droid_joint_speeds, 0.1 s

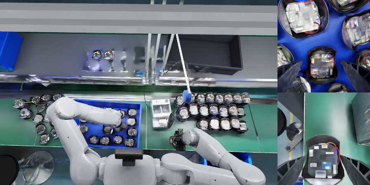R joints -65 20 19 -134 18 13 36, 155 -284 71, 0 26 -96, 100 0 0, 64. L joints 159 62 -121 -123 -151 14 38, 255 121 37, 0 -1 -100, -38 -92 0, 78. Camera 71 -45 1254, 35 2 -94, 2 -100 -1

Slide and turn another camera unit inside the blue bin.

[0.00, -0.11, 0.03, -0.07, 0.00, 0.16, -0.01, 0.40, 0.00, 0.25, 0.19, 0.09, -0.05, -0.18, -0.26, 0.09]
